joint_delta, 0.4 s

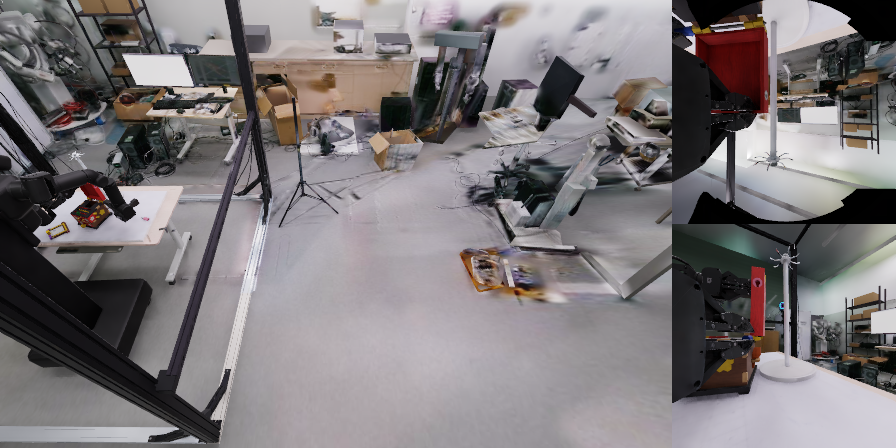R joints -72 -23 167 -73 172 -4 88, 417 -127 122, 54 84 -1, 0 -1 -100, 15. L joints -3 21 -56 -110 98 -40 4, 471 -4 281, 96 -28 -3, 2 -1 100, 6. Camera -1253 -1711 1713, 67 -1 -74, -2 -100 0

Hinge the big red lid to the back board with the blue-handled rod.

R498501499496502494498515 L500500500500500500500494
